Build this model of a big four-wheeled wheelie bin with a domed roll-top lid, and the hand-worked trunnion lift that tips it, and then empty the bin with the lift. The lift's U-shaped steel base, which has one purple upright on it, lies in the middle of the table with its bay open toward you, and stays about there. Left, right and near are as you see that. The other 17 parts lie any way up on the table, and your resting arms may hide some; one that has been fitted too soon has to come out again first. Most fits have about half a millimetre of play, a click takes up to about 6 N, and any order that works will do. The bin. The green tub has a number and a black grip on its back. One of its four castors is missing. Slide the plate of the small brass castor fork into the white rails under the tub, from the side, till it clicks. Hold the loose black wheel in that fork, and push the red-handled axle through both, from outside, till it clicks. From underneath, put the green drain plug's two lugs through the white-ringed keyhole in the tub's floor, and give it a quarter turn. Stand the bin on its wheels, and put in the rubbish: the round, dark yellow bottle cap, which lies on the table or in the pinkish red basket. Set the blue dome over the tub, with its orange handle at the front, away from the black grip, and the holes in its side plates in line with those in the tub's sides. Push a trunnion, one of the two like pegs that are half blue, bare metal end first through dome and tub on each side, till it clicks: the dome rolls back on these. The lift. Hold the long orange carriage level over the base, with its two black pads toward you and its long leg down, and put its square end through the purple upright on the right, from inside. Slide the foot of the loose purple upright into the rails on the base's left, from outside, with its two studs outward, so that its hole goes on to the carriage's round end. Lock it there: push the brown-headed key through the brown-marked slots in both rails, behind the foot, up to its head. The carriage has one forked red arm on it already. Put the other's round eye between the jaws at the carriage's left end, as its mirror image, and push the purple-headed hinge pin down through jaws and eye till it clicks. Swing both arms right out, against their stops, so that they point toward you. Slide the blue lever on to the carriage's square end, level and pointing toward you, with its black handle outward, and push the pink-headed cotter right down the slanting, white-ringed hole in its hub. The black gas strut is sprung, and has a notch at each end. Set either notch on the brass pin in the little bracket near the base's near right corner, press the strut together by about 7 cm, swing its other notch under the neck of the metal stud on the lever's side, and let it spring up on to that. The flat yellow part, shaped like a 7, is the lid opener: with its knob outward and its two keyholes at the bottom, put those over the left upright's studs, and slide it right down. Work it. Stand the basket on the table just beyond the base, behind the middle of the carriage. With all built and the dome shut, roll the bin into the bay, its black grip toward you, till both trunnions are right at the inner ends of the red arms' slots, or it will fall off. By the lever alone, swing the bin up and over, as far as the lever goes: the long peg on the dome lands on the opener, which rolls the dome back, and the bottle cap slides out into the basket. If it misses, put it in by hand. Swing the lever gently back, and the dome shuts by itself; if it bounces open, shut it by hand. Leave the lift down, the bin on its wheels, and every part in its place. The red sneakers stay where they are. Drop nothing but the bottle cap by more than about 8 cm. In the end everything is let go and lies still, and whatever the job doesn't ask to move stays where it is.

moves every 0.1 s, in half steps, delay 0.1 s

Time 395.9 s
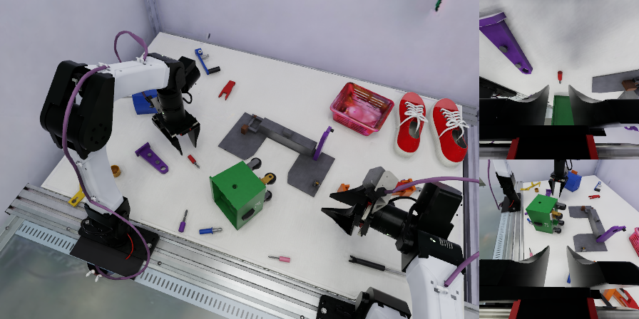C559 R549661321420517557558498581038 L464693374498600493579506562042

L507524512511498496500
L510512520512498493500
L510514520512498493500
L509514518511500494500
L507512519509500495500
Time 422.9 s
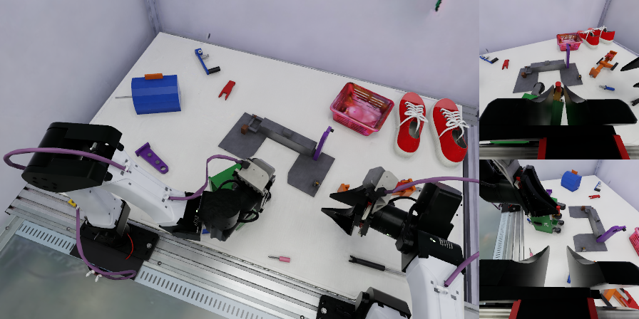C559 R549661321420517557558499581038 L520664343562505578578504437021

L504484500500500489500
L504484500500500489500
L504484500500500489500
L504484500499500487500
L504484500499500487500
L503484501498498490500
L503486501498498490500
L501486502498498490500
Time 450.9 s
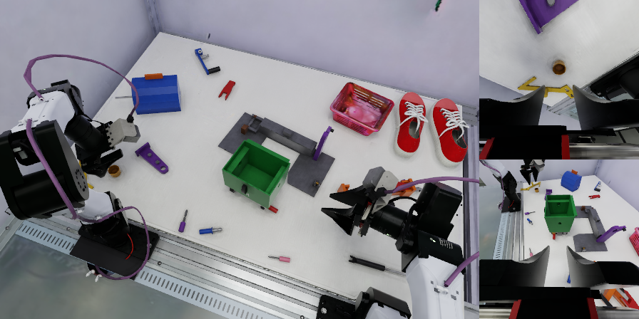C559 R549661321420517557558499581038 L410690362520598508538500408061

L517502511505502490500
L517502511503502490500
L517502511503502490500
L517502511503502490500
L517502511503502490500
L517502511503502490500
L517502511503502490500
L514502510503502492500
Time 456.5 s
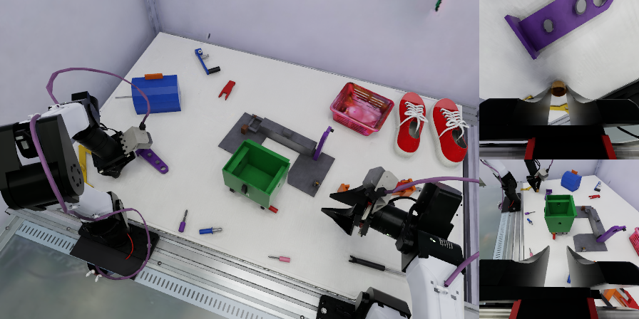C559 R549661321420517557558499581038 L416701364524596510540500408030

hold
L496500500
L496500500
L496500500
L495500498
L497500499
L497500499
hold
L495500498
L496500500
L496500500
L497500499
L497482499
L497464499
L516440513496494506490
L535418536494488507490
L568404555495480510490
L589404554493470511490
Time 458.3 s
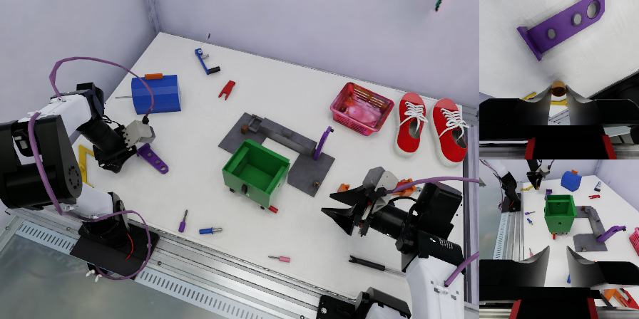C559 R549661321420517557558499581038 L419694367522597508539499408030

L592422534489466511490
L584434517490462508490
L574442510492462507490
L549456505496470506490
L553456505498472505490
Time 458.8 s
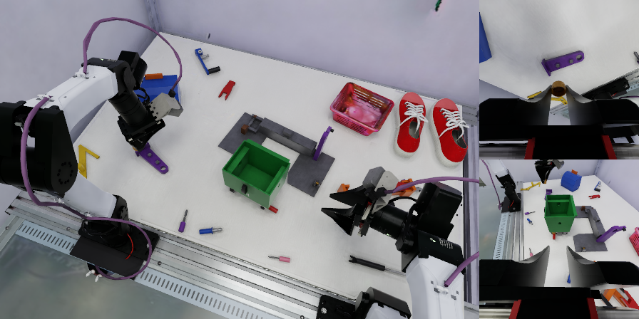C559 R549661321420517557558499581038 L438681374515599507550498413030

L559454503500474504490
L575446506502474506490
L562454506503480503490
L560456501505478502490
L560458494503476503490
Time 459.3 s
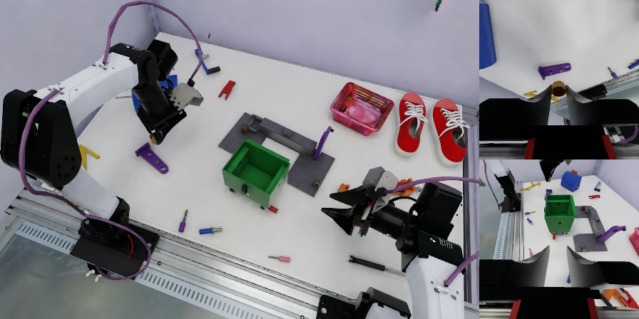C559 R549661321420517557558499581038 L450675374512599507558499418030

L574450493505476502490
L565458497506480500490
L561458492506478500490
L561458485506476500490
L575452484508476499490
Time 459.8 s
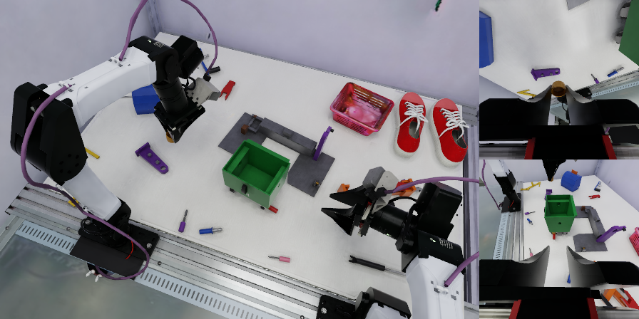C559 R549661321420517557558499581038 L462669372509599509565501424030

L563460487507482497490
L560462484507480497490
L560460477507478497490
L574454474509478496490
L562460478509482495490
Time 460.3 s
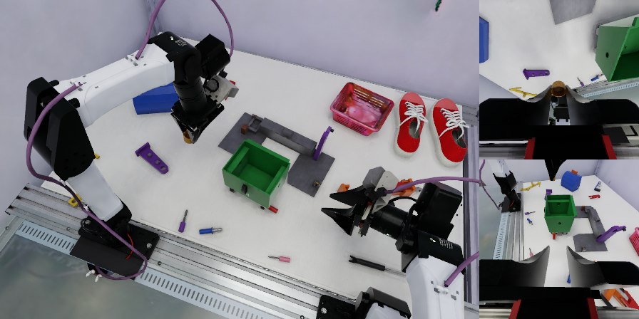C559 R549661321420517557558499581038 L476664367509599512570502429030

L557462474508480493490
L555462470508478493490
L567456464510478492490
L560462471508482493490
L561478475508480493490
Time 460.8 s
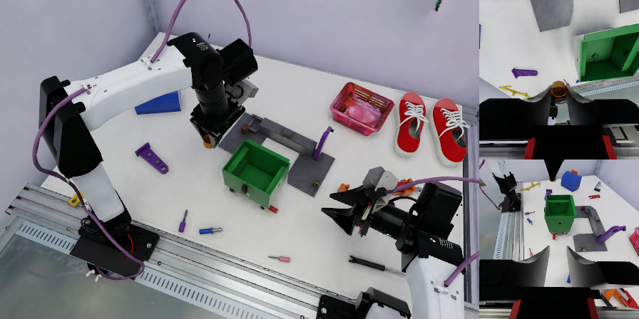C559 R549661321420517557558499581038 L487660360511598515574502433030

L562494477508478493490
L577502473509480490490
L565498480509484490490
L571500484510484486490
L577504488511482483490
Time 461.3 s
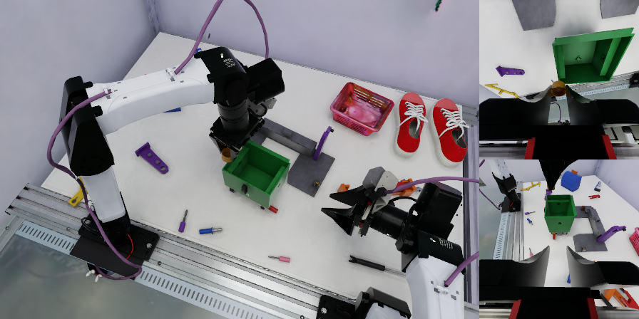C559 R549661321420517557558499581038 L497662352509598515579502439030

L590510483513482482490
L578506485511486483490
L566522492511488483490
L552538502511488483490
L543540505510490486490
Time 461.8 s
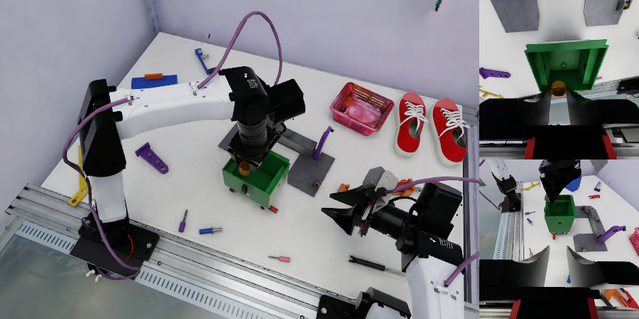C559 R549661321420517557558499581038 L507667347511598517582500443030

L530554506509492490490
L527550509509496490490
L521546511509496490490
L519540512507496491490
L522530513509498490490
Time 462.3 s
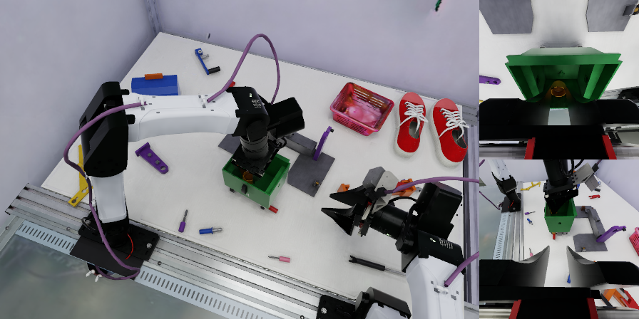C559 R549661321420517557558499581038 L509679347512598519584500446030

L522526513507498491490
L519520512507498491490
L517518511508498493490
L514516510506498493490
L512516510506498493490
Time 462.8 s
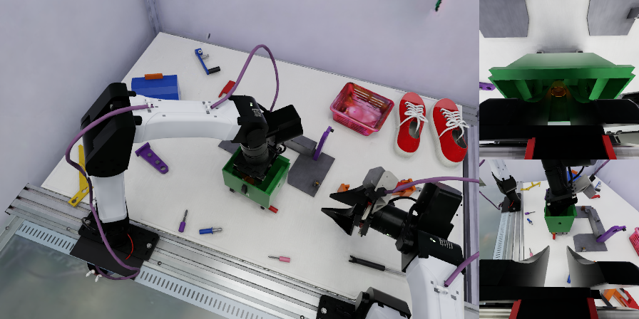C559 R549661321420517557558499581038 L510684347514597519584499447030

L512510508507498495490
L512510508507498495490
L512506508507498495490
L512506508507500495490
L509502507505500496490
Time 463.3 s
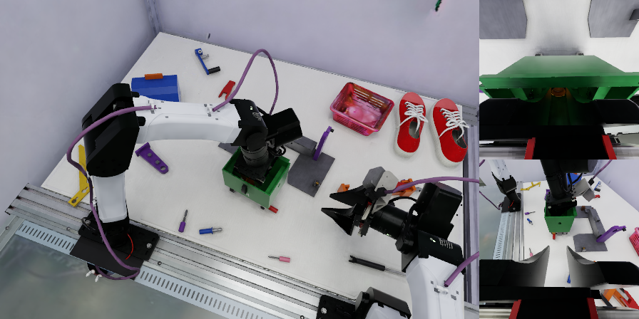C559 R549661321420517557558499581038 L510686347514597520585499447030

L509500507505500496490
L509498507505500496490
L509498507505500496490
L509498507505500496490
L509498507505500496490
L509498507505500496490
L507498506
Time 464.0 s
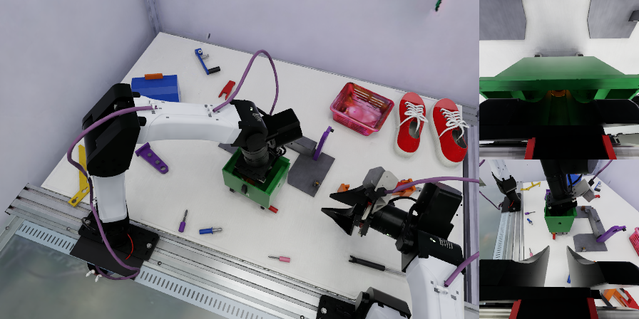C559 R549661321420517557558499581038 L511686348515597520585498447030

L504500505
hold
hold
hold
hold
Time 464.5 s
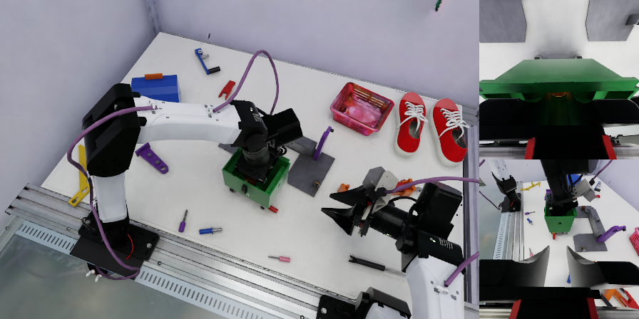C559 R549661321420517557558499581038 L511686348516596521585498447030

L500498500502500499514
L500498500502500499509
L500498500500500500508
L500496500
L500496500
L500496500
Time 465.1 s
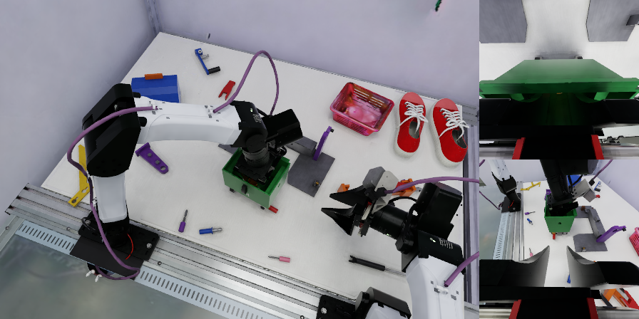C559 R549661321420517557558499581038 L511686348516596522585498447038

L500496500
L500496500
L500496500
L500496500
L500496500
L500496500
L500496500
L500496500
L500496500
L502496499
L502496499
L502496499
L503496501
L504496500
L504496500
L504496500
L504496500
L504496500
L504496500
L504496500
L504496500
L503496501
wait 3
R515512505497504497505 L501480497
R529524508496510495505 L501462497
R548544509493516492500 L502434499500500500540
R564556510491520488500 L497418499500500500540
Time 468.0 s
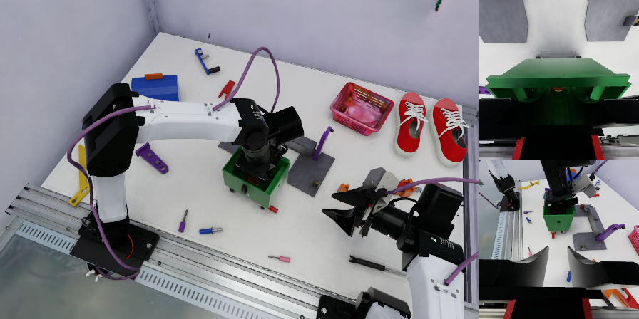C559 R552663322422518560561499579042 L512682349516596522585498447048

R558554506492518486500 L492426497500500500536
R557556498492516484500 L485428501500498500509
R559556492491516482500 L479426508502498499505
R566562488491518482500 L482412515502496495500
R553550488492512484500 L483426513502498495500
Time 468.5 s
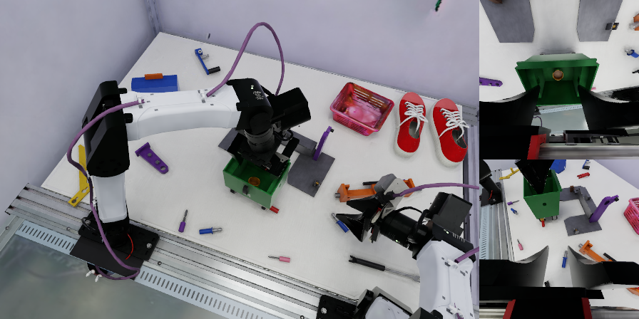C559 R564674322432527568572503570042 L513669349517596523585497447084

R546548480492508486500 L474440538507492491500
R541546474492506486500 L464456558513490489500
R546550468491508486500 L461460579518486485500
R535536474492506490500 L469470565518492487500
R525530471493502492500 L472482568520492486500
